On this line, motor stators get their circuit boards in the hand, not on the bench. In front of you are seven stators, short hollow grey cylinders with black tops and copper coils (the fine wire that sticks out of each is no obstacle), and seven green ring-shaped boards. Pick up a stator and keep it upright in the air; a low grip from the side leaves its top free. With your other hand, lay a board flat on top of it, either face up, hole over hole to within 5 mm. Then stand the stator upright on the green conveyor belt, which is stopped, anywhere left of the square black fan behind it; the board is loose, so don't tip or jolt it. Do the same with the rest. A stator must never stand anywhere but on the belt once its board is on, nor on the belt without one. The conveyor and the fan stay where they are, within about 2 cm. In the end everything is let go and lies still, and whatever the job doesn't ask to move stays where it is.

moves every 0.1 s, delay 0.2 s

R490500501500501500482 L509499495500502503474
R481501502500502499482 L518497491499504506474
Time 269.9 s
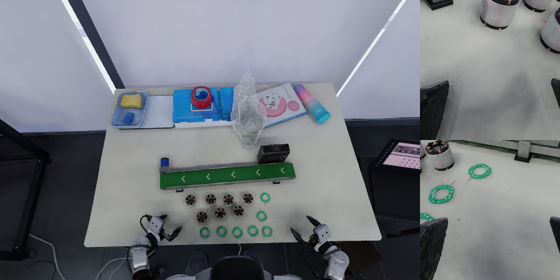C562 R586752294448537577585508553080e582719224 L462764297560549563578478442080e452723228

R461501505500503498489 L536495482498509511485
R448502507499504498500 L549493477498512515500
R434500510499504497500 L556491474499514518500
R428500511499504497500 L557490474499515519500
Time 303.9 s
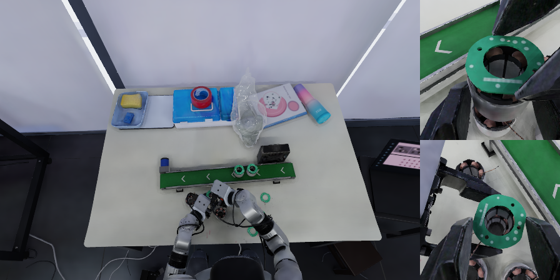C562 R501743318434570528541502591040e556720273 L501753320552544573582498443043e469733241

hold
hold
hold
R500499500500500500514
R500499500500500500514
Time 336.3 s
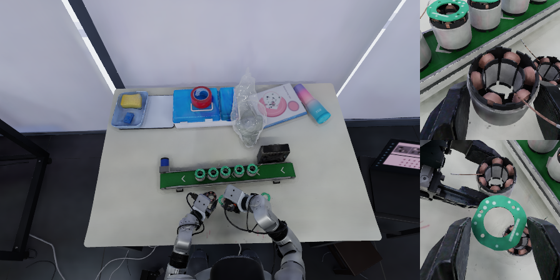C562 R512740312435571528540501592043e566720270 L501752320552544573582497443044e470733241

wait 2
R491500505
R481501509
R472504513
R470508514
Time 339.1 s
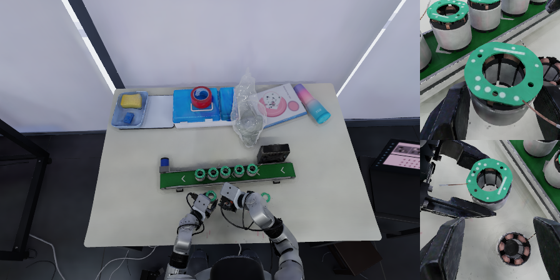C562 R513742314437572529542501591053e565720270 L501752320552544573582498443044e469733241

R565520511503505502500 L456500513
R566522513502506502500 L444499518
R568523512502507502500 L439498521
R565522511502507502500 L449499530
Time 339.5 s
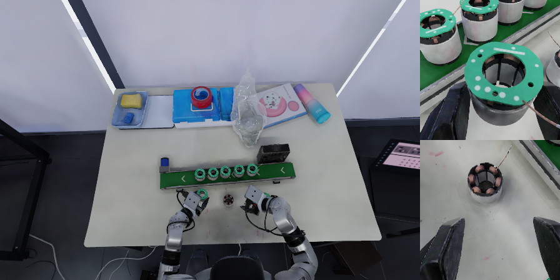C562 R532749314438572531547502588053e577721260 L492752322553544573582498442044e465732242

R562521510502506502500 L462500538
R549516508502505501500 L483502541
R539512506502504501500 L493505539
R523504504502503501500 L499512529
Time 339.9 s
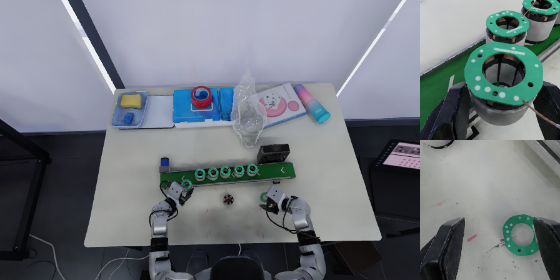C562 R556760318440571536553502585053e582719256 L476751334554543573581498442044e460727253

R514500503 L501518520
R508497502 L499519510
R506496502 L499517504
R506496502 L498509501
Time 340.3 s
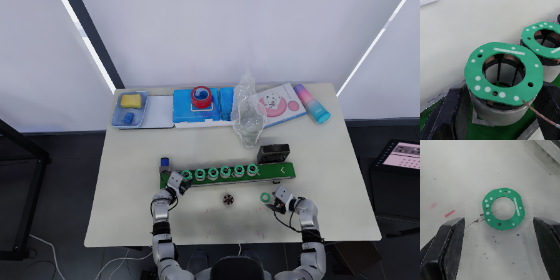C562 R562762319440570538555502584053e582718257 L475754343553543573582497443044e462723264

R506496502 L499503502
R504497502 L499503501
R502498501 L499503501
L499503501
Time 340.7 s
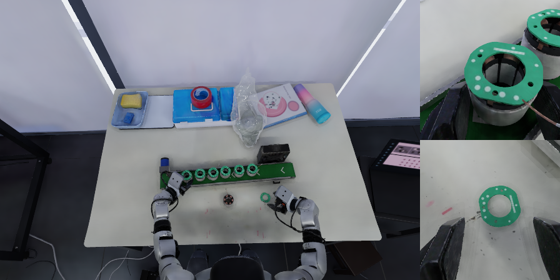C562 R563762319440571538555501583053e582718257 L475757344553542573581498442044e463722266

L499503501
L499503501
L499503501
L499502501498499501514
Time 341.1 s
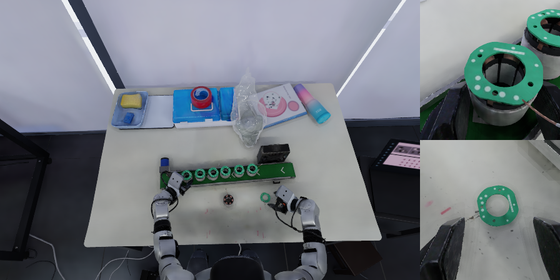C562 R563762319440570539556501583053e582718257 L475757344554542573581498442044e463722267

L499502501498499501510
L493498492498499501506
L487494483
L488486469
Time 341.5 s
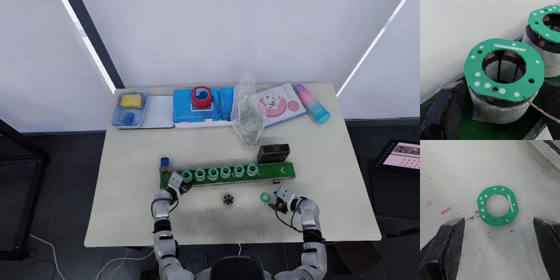C562 R563762319440570539556501583053e582718257 L475758343553543573582498442054e463722267

L492482459
L524484460502497499500
L552488467503496499500
L570493470502495499500
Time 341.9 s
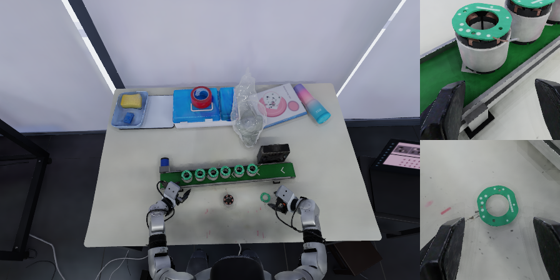C562 R563762319440570539556501583053e582718257 L473757331551546572582497443054e460727252

L571498469501495502500
L569501468501496502500
L565503469501496502500
L551503475501498502500
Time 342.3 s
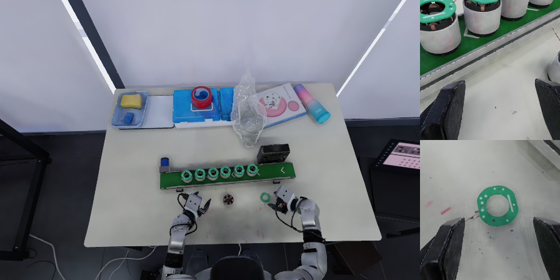C562 R563762319440570539556501583053e582718257 L493755321549543576585495448054e468733240

L540502480500499502500
L523501488
L513502492
L505502495
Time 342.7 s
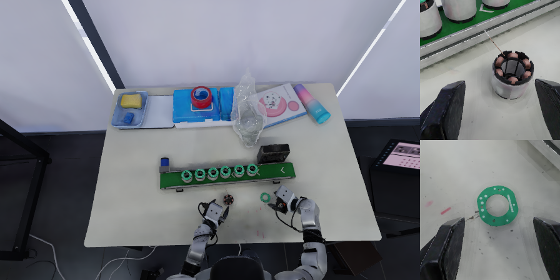C562 R563762319440570539556501583053e582718257 L512756313544543578587498451054e478734234

L504502496
L503502496
L503502496
L503502497
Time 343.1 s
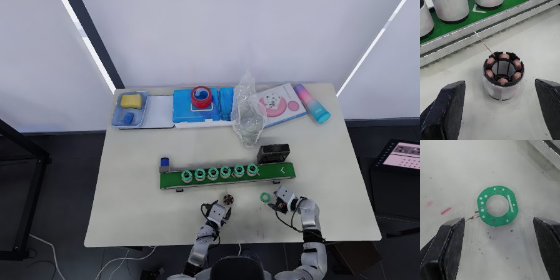C562 R563762319440570539556501583053e582718257 L513756313544544578587499451054e479734233

L502501498
hold
hold
hold
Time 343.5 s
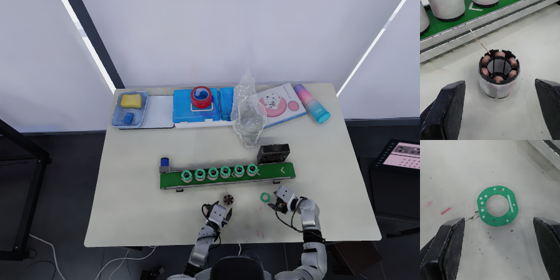C562 R563762319440570539556501583053e582718257 L514756312545544578587498451054e479734233

hold
R494507504 L500499500500500500508
R489514509 L500499500500500500508
R488521509 L504509505500500500506
R490526504 L507517511
R495519500e492502508 L506516509e502501510
